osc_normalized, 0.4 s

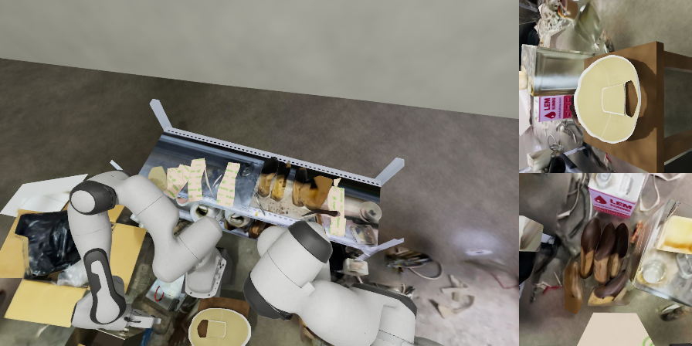R -226 -479 567, 0 0 -100, -99 -14 0, 54. L -245 371 386, -5 -77 -64, 3 64 -77, 59. Camera -127 -27 1527, 46 3 -89, 9 -100 2

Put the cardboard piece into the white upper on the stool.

[-0.194, 0.179, -0.124, -0.002, 0.002, -0.084, -0.34, 0.000, 0.000, 0.000, 0.000, 0.000, 0.000, -0.55]
